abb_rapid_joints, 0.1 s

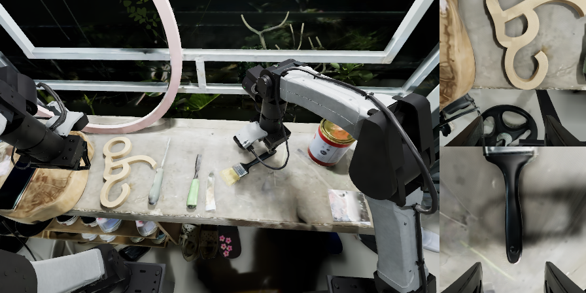R joints 33 130 114 -75 1 -90, 367 -60 83, 0 -1 -100, 83 55 -1, 47. L joints 26 75 72 -77 0 26, 216 404 193, 15 7 -99, 0 -100 -7, 48. Camera -17 33 629, 56 7 -83, 6 -100 -4
T_ROB_R: MoveAbsJ [33.4,129.7,113.7,-74.6,0.6,-90.3], vmax, fine, tool0;
T_ROB_R: g_MoveTo 46.9;
T_ROB_L: MoveAbsJ [25.9,75.1,71.5,-77.0,0.2,26.0], vmax, fine, tool0;
T_ROB_L: g_MoveTo 47.6;

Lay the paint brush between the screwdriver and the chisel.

T_ROB_R: MoveAbsJ [34.0,131.0,113.2,-73.9,0.1,-90.4], vmax, fine, tool0;
T_ROB_R: g_MoveTo 47.7;
T_ROB_L: g_MoveTo 47.8;
